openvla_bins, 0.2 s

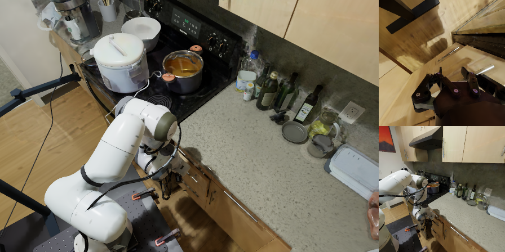R -54 284 1387, 14 51 85, -14 -84 53, 64. Camera 1528, 0 -57 -82

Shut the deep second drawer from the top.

134 123 132 131 130 127 185
